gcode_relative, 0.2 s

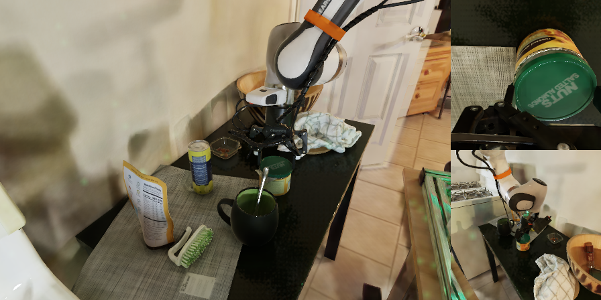R 459 -42 74, -4 24 -97, -98 -17 0, 85. Camera 302 575 540, 37 -75 -55, -91 -41 -5

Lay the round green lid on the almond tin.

G91 G1 X0.2 Y0.3 Z0.2 A0.0 B0.0 C0.0 S88.2
